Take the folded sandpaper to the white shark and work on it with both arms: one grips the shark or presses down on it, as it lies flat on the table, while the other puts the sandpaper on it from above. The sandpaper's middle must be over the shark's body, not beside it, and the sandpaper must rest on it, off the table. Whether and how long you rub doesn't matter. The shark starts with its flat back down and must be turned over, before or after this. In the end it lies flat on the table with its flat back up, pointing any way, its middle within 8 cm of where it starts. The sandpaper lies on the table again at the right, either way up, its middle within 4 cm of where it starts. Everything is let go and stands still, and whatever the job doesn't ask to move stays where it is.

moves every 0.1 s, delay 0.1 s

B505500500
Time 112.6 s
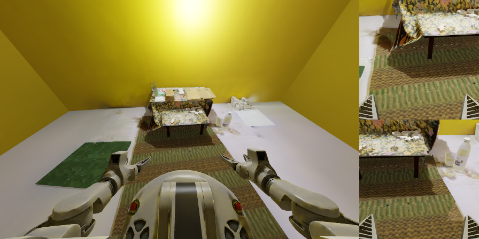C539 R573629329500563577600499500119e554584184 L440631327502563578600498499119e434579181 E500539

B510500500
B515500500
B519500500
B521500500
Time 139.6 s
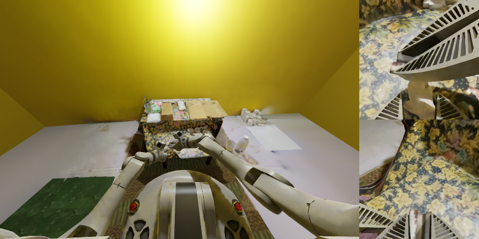C539 R475676383440567543558501581028e562600271 L475686371535570562588500452045e418601243 E500539

hold
R500507500
R500515499
R500515499
R499511499
R498505498
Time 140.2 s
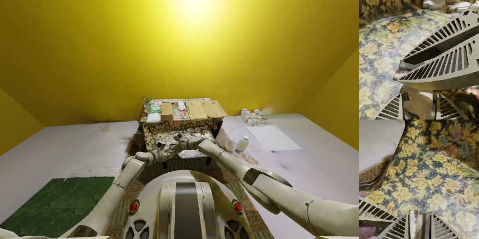C539 R475681383440567543558501581028e561600271 L475686371535570562588500452045e418601243 E500539

R498502497
R498501495
R498502494
R500503496
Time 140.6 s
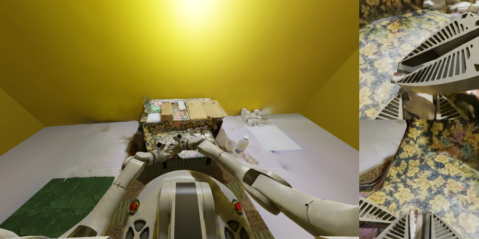C539 R474681382439567543558501582028e561600271 L475686371535570562588500452045e418601243 E500539

R502503500
R503502503
R504502505
R507494507
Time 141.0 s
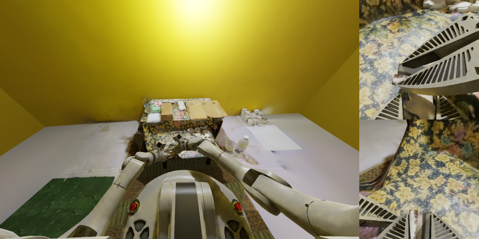C539 R475681382439567542558501582028e562600271 L475686371535570562588500452045e418601243 E500539

R509486507
R528478509499503499500
R545474510498504498500
R559484505497505497500
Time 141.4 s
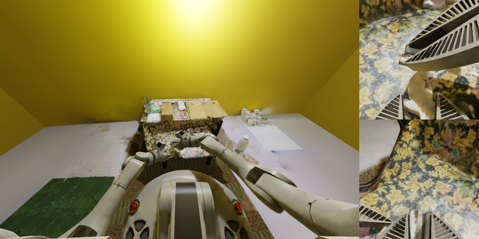C539 R484673386442568544560500580028e567600272 L475686371535570562588500452045e418601243 E500539

R564493501497505497500
R567504497496504497500
R567509496496504497500
R562517496496504497500
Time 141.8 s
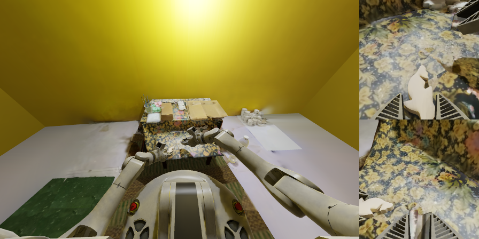C539 R510672387447572545565500576028e579598270 L475686371535570562588500452045e418601243 E500539

R555522495497504498500
R540526496497505498500e504502491
R527528496497505498500e495504494
R510523495497502499500
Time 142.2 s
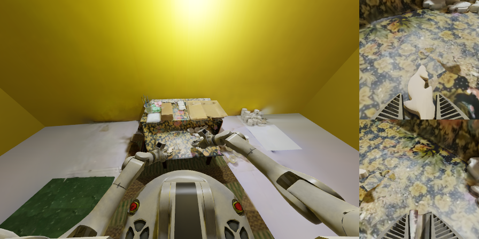C539 R527681386453576545569500572028e584598267 L475686371535570562588500452045e418601243 E500539

R504515497
R501509500
R500506501
R499503501500500500529
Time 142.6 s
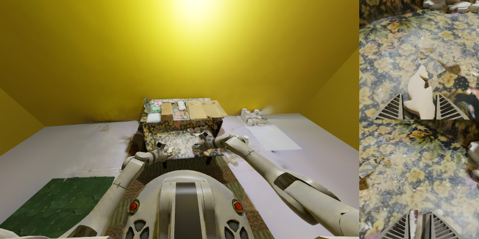C539 R528686386453577544569501572028e582598267 L475686371535570562588500452045e418601243 E500539

R499500500500500500529
R499499500501500500518
hold
hold
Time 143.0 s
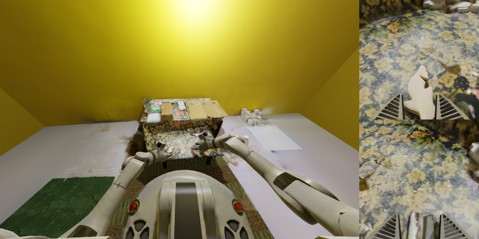C539 R527685386453576544569501572055e582599267 L475686371535570562588500452045e418601243 E500539

R502501500
hold
hold
hold
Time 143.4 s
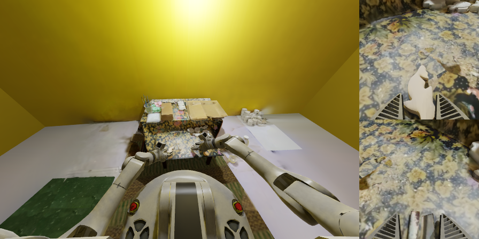C539 R528686385453576544569501572055e582599267 L475686371535570562588500452045e418601243 E500539

hold
hold
R501494499500500500516 L500497500500500500490
R503489497500500500516 L500494500
R504482492495505509509 L502486499497497491490
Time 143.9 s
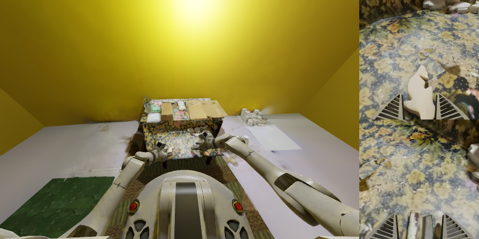C539 R529683386453576545569500572068e583599266 L475684372535570563588500452045e418601243 E500539

R503478487491509517500 L504480499494494483490
R502478483490510521500 L510476498493493479490
R500479480490509521500 L515473497492493479490
R499479479490509521500 L517472497492493478490
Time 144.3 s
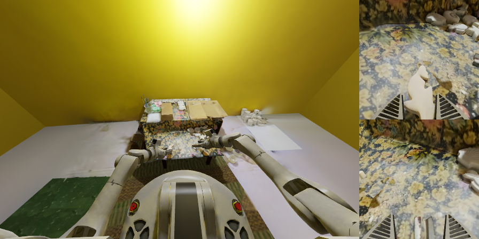C539 R531673382441567545575526561069e586599262 L477675371546565560588473462045e419602242 E500539

R497478479490510521500 L519471498493493478490
R495478479489510522500 L520472498493493478490
R492479478489509522500 L522472498493493478490
R492478479490509522500 L522472498493493478490
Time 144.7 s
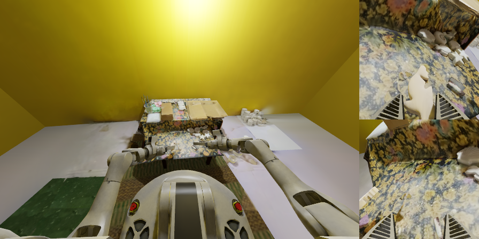C539 R531662377430553547571555544069e585601255 L483665370558555559579444475045e425604240 E500539

R491477479490509522500 L523472498493494478490
R490478478490509522500 L524473498493494478490
R490478479490510522500 L524473499492493478490
R490478480490510522500 L525474498492493478490
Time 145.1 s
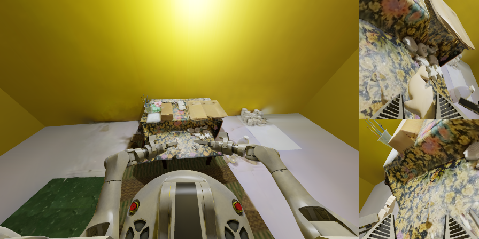C539 R530652370423537552556578527069e581603248 L490654370567543561560421489045e434606239 E500539

R488477480490509522500 L525473498493493478490e525503496
R486477481490509522500 L525474498493493478490e524502494
R485476482490510523500 L522479497492493478490
R481477486490510523500 L524479496492493478490
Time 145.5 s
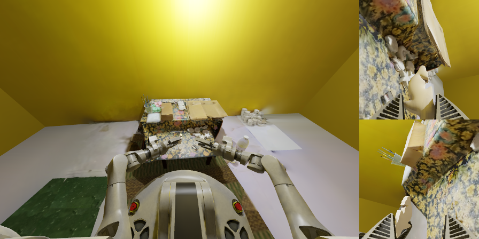C539 R527643364423521560533594509069e572606241 L498645369571528564535406503045e445607238 E500539

R478479490491510523500 L526477497493493478490
R481485497491510523500e470501486 L521480498493493478490e525498493
R485492502491510523500e477500488 L515486499493493477490e515498493
R493501502494506513500 L505500498494496487490
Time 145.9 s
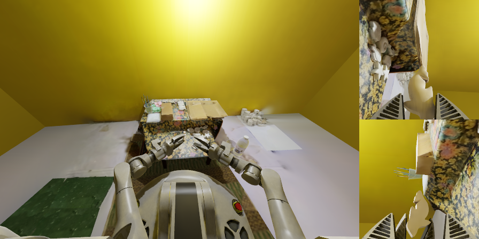C539 R521637363428506569503600495069e560607235 L505637369571513569504401514045e456606236 E500539

R495500499498501505500 L503502499498499496490
R498497500 L502498501
R498496500
R497495500
